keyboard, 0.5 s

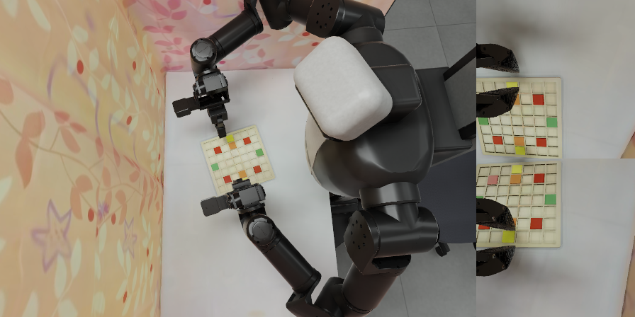R -66 1116 389, 5 97 -23, -31 24 92, 24. L 1 1110 176, -10 97 22, -29 -24 93, 23. Camera 1175, 0 97 25, 100 0 0

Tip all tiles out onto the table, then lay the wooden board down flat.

R> d2 f1 s2 i1 l1 x2 L> d4 f5 w7 q1 l2 x1
